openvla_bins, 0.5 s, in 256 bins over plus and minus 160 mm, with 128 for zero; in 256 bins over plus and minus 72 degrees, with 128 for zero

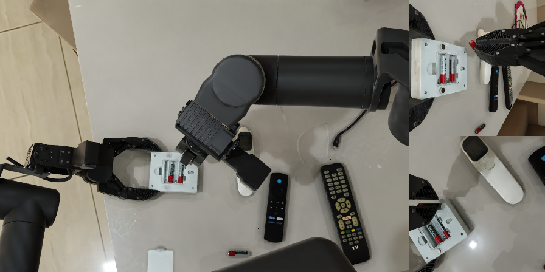R -23 37 1023, -10 17 98, -61 76 -20, 10. L -93 76 1069, 90 14 40, -5 97 -22, 82. Camera 1074, 0 -22 -98

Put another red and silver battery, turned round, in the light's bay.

93 142 120 122 151 200 0 128 128 128 128 128 128 97
